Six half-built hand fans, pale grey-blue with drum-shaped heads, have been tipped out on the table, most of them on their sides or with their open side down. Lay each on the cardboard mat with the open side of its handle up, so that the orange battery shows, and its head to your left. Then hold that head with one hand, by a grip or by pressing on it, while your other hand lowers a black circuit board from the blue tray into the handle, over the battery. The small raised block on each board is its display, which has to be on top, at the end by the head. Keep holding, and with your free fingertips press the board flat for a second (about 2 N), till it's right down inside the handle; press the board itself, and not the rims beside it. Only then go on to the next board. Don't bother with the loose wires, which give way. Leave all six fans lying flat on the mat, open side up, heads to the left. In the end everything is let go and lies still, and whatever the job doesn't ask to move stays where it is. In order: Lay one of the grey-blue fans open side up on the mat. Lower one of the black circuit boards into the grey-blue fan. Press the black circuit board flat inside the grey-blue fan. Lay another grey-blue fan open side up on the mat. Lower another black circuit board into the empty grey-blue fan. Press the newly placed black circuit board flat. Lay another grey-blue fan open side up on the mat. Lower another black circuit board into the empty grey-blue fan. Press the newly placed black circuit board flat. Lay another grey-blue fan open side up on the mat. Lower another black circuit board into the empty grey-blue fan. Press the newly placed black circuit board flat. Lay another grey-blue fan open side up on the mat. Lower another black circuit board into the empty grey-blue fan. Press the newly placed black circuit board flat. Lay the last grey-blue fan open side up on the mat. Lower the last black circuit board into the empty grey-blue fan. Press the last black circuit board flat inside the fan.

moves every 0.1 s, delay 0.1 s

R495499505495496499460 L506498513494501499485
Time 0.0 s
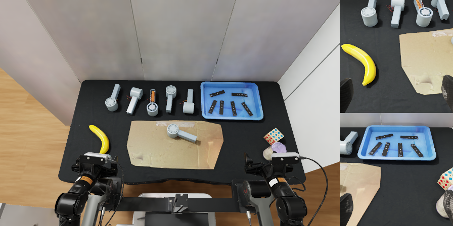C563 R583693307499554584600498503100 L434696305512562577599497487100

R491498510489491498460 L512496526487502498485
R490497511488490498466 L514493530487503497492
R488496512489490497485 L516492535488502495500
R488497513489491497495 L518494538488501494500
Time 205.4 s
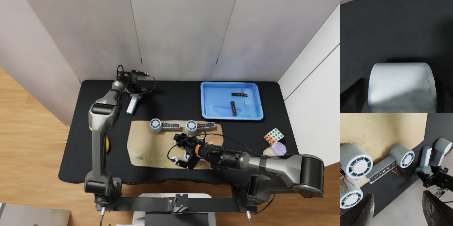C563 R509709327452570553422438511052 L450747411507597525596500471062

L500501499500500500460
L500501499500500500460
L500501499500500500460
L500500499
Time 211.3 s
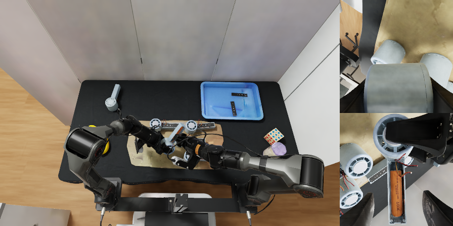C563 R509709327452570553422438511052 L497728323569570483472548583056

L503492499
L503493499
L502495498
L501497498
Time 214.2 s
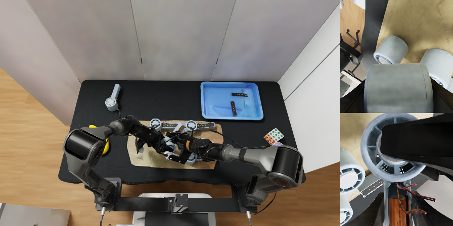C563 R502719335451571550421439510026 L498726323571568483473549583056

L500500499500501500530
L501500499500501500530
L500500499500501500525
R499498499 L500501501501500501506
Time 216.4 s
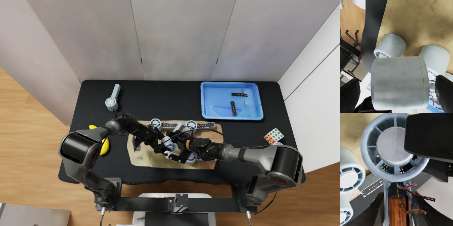C563 R502719335451572550421439510026 L494723325571569484472548584084

R501502500497505501490 L466489495505507506493
R503504501494508502490 L466500491509510509493
R504506501489513504490 L467510489513513512495
R505508501486517505490 L467515488514514514500
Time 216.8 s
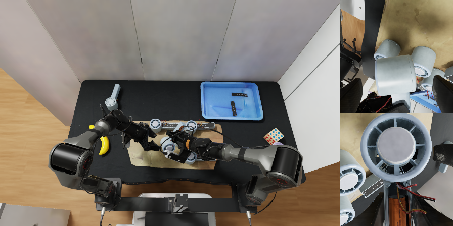C563 R502719335452572550423438515026 L483718325565574486475539588079

R504510500484518506490 L467518490515515514500
R503511500483519506490 L467518494517514514500
R501512499483519506490 L467516496517514514500
R500512498483519506490 L467515498518514514500
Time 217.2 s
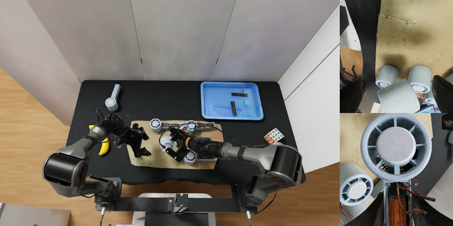C563 R502720335455576547433437540026 L472723322551585490485521597078

R498512496482518506490 L468513501518514514500
R496511495481518506490 L469512503518514513500
R494512494481518506490 L471511505518514513500
R492512492481517506490 L472510506518514513500
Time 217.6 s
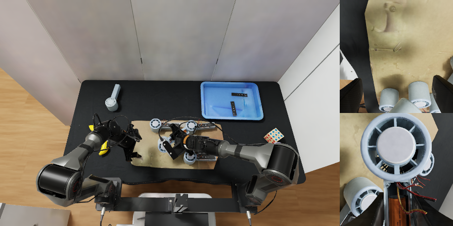C563 R501722333458581541448442563026 L462726322538593500498501600078

R491513491481516506490 L473508508518515513500
R491513490480516506490 L474506509518515513500
R490515488480516506490 L477504510518516513500
R489516488479516505490 L478503512518515513500
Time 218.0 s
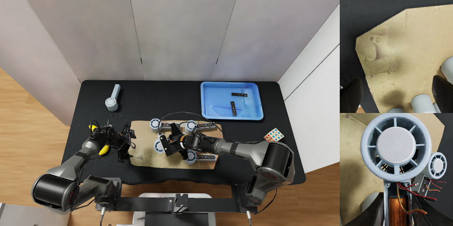C563 R498725330458585532466453581026 L454728324526596513514482597078

R488518486479515505490 L480501513518516513500
R488519486478515504490 L482500514518516512500
R489522484478514503490 L484498514518517512500
R490524483478514502490 L486497515518517512500
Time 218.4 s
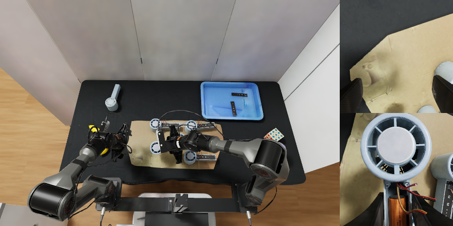C563 R495729325458588519483471594026 L447727328517594528532468589078

R492528483479514501490 L488496515518517512500
R493530483480513500490 L490495515518517512500
R495533488484510499490 L493493515518518512500
R497535492489507499490 L495492515518518512500
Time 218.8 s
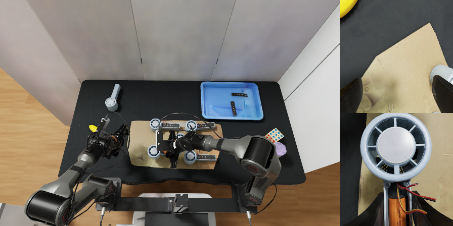C563 R492737319458591506498492600026 L443726333511589543550457575078

R498534497494503499490 L499491515518519512500
R499532500 L501490515518519512500
R502526501 L503489514517520512500
R503522501 L505489513517520511500
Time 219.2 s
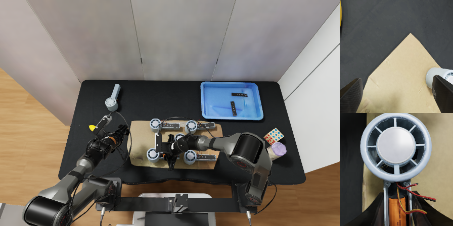C563 R490745318458591501501499600026 L441724337510583556565453559078

R503515501 L508489512516520511500
R503512501 L509489511516520511500
R504509500 L511489510516520512500
R505508500 L513489509516521512500
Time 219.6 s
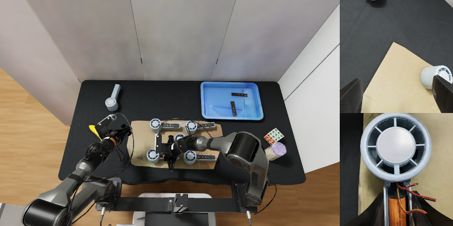C563 R490748318458591501501499600026 L443720341513574566581453536078

R505508500499501499529 L515489508516521512500
R505508500499501499529 L517490507515521512500
R504506499500501499524 L518491505515521511500
R504506498499501498505 L520492503514521511500
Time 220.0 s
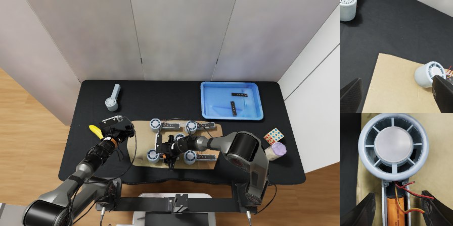C563 R490749318457590502502499600051 L447716344521563574592461507078

R504499498 L521495502513521511500
R503492498 L521497500512521511500
R503479497 L523499498511522510500
R503466497 L524501496510523511500
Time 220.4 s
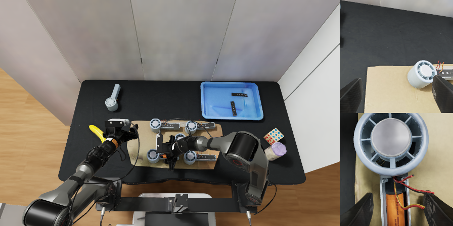C563 R491750318459591502504499600053 L451713345529555578595471485078

R507458502 L526504494509524511500
R510456506501499500500 L526505493509524511500
R520464514501499498471 L524507491507522509500
R529473520501499497471 L522508490506520508500
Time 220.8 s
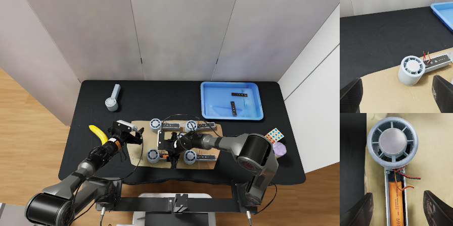C563 R494740318460591501503500600053 L459713344542552575590485460078

R531480522501499496483 L519508490504517506500
R533485522501498496500 L517509490503517506500
R535488522501498495500 L517510489503517506500
R537489523501498495500 L518511488502517505500
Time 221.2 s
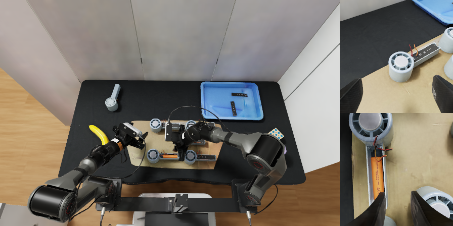C563 R505734326464593501504500600025 L465716342552552568581496441078

R527491516501498496500 L514508491502513503500
R527493515501497496500 L513508490501513503500
R530494518502498495500 L514510488501514503500
R536493521502498494500 L515512486501517504500
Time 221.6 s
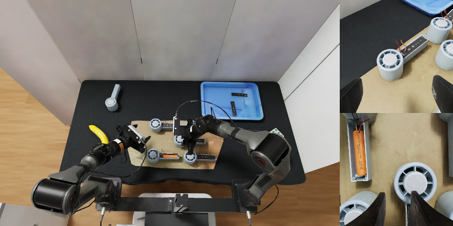C563 R515733332469595501504500600025 L468718339558554561572501431078

R527493516502498496500 L512508489501513503500
R527494516501498496500 L512509488501513502500
R530495518501498495500 L513510487500514502500
R536496522501498494500 L514512485500517503500
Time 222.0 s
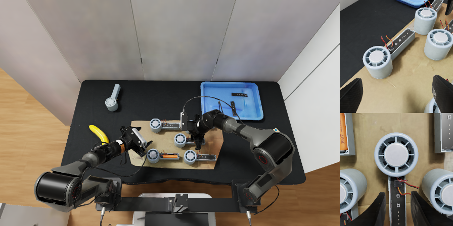C563 R524733338473596502504499600025 L471721336563556553562505421078

R527496516501498495500 L511508488500513502500
R527497516500498495500 L510508488500513501500
R530499517500498495500 L511510486499515501500
R536501520499498494500 L512512483499517501500
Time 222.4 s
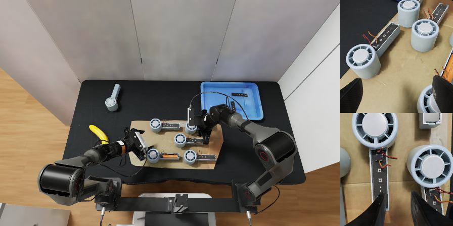C563 R534732344478598503503498600025 L474725332568559544550506414078

R528502515499498495500 L510508487499513501500
R528502515499498495500 L509508486499513500500
R531503517499498494500 L508509484498514500500
R536503520499498494500 L509512480497517500500
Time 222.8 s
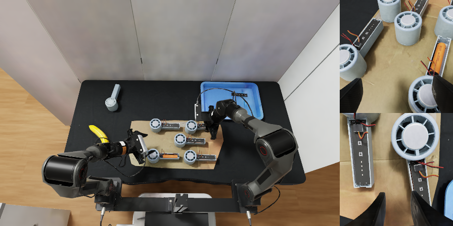C563 R543733349482598502503498600025 L475728329571561535539507408078

R528502515499498495500 L507508485498513499500
R528502515499498495500 L506507485498512499500
R530503517498497495500 L506507485498512499500
R536504520498497494500 L506508483497513499500
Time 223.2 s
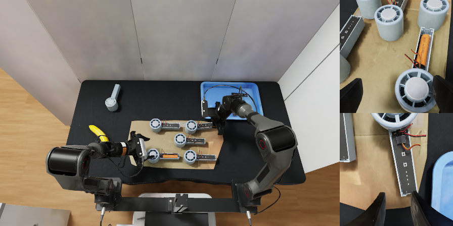C563 R553735356487599502502499600025 L477731324574563522525505403078

R528503514499498496500 L505506486498510498500
R527503515499498496500 L504503490498507498500
R529504518499498496500 L504501493499505497500
R535505522499498495500 L504500494498504497500
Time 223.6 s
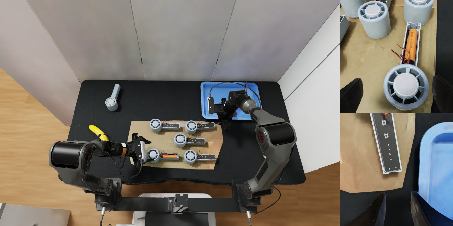C563 R563737362491600501501499600025 L477733321575564514516503401078

R527503515499498496500 L504499495499503497500
R527503515499498496500 L504499496499503498500
R528503518499497497500 L504499496499502498500
R530504520499497496500 L504499496
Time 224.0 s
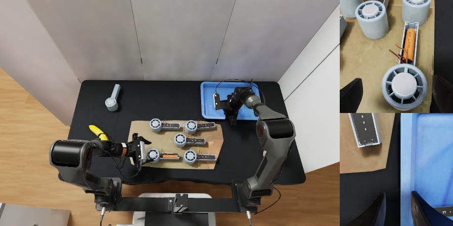C563 R572739368495600501500499600025 L477734320576564513515503401078

R526503516499498497500 L503499497
R522503513499498497500 L502499498
R518502510499498498500
R516501509499498498500
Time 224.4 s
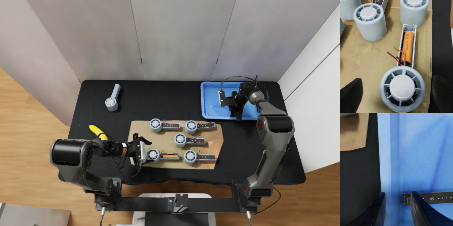C563 R580741374497600501499499600025 L478733320577563512514502401078

R514500508
R511500506
R510500505
R509500504499499498500
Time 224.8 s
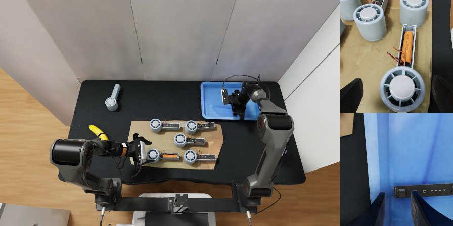C563 R583742377498600502498498600025 L478733320577563512514502401078

R508499503
R508499503
R507499503
R506498501
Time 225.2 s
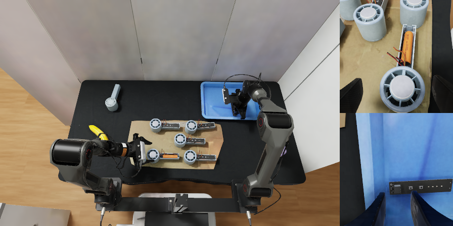C563 R586743379499600502498498600025 L478733320577563512514502401078

R504498500
R503497499
R502497499
R502497499
R502498499
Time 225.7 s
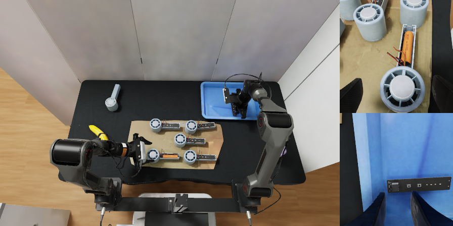C563 R586743380499600502498498600025 L478733320577563512514502401078

R502498499
hold
hold
hold
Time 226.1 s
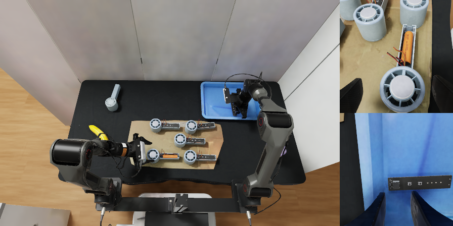C563 R587742379499600501498499600025 L478733320577563512514502401078

hold
R500507500
R501512500
R501515500500499501500
R501514500
R500513500
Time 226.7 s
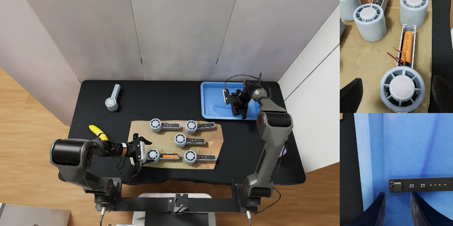C563 R587745379499600499497501600025 L478733320577563512514502401078

R499512500
R499512500
R499512500
R499509500
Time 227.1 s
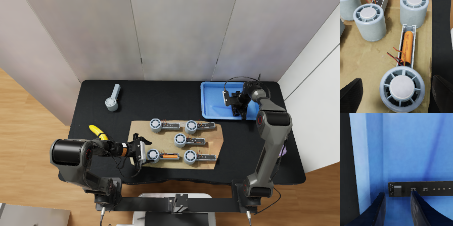C563 R588748379499600499496501600025 L478733320577563512514502401078

R498507500
R498506500
R498505500
R498504499
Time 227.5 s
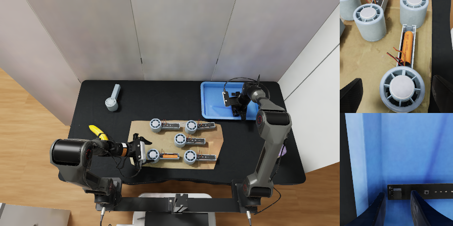C563 R588750379499600499496501600025 L478733320577563512514502401078

R498504499
R498503499
R498503500
R498502500
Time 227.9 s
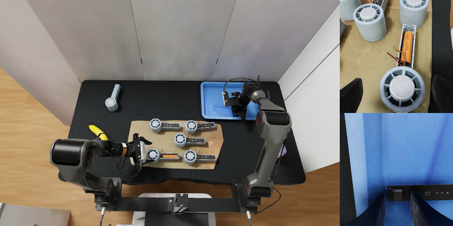C563 R588750379499600499496501600025 L478733320577563512514502401078

hold
hold
hold
hold
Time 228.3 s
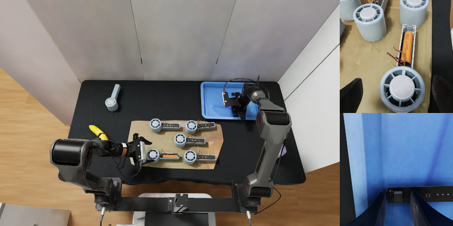C563 R588751379499600500496500600025 L478733320577563512514502401078

hold
R499501501 L503513498500499499500
R499502501 L507526496499499498500
L508532498
L508531503
L506522505
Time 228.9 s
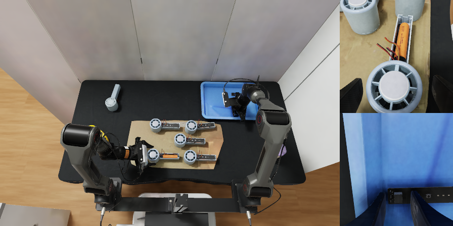C563 R588751379499600500496500600025 L480742318578562510513499401078

L505514505502498499500
L503505505
L502501505
L502499504501499499460
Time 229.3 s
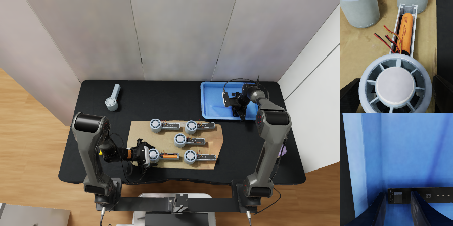C563 R588751379499600500496500600025 L481747318578562511515500401078

L501499503501500499460
L501499502501500499460
L501499502501500499460
L501499503501499499460
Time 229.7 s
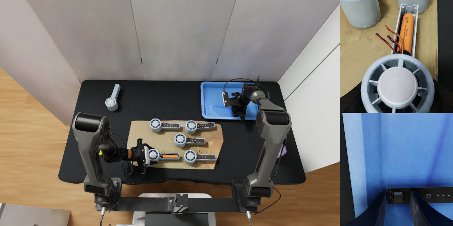C563 R588751379499600500496500600025 L481747319578562512515500401058

L501499503500499499460
R500500500500500500482 L501499502
R500500500500500500482
R500500499499500500492
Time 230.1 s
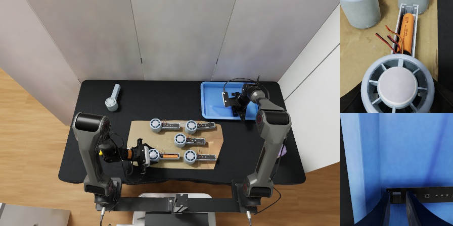C563 R588751379499600500496500600015 L481747319578561512515500401058

hold
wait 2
R500499499 L500500500
L500501500
R499493499 L500502500
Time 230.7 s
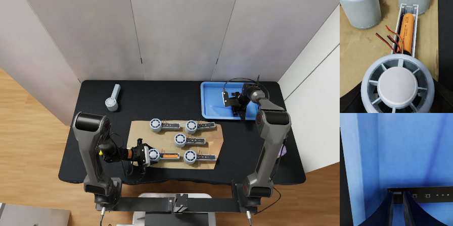C563 R588751380499600500496500600008 L481747319578561512515500401058

R499488499500501500500 L500502500
R496481499500506500500 L499502500
R493474501501510500500 L499503500
R487471503502517500500 L499503500
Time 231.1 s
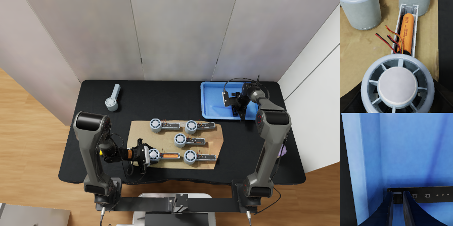C563 R587750379499600498500502600008 L482747319579560512516500401058

R483471504503521500500 L499503500
R482474504503524500500 L498503500
R483477503503524500500 L498502499
R484479503503525500500 L498502499
